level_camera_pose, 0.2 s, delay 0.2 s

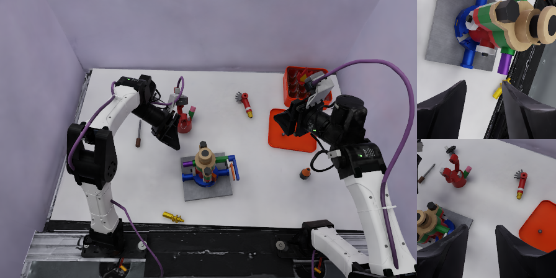R 206 627 451, -53 32 78, 84 14 52, 31. L -104 808 462, 74 63 -21, 35 -64 -68, 41. Camera 965, 0 86 51, 100 0 0
R552657363447532578584514552031 L474702366574563479535436432041

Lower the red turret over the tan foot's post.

L473703376549587498565462434041
